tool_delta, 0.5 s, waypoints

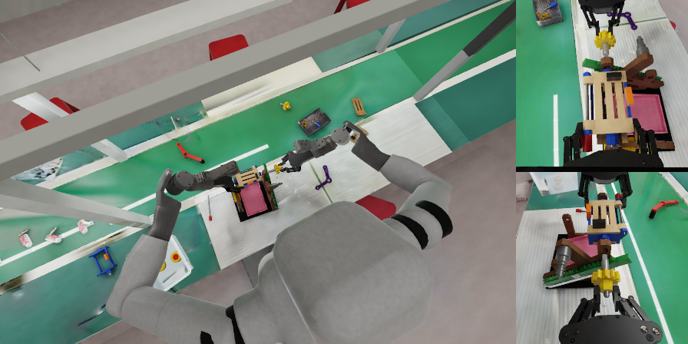R 100 881 289, -81 51 -29, -34 -1 94, 18. L -76 870 235, 67 70 24, 34 0 -94, 68. Camera 1014, 0 96 29, 100 0 0

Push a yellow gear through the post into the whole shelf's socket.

R503500502500502502482 L500500500500500500459
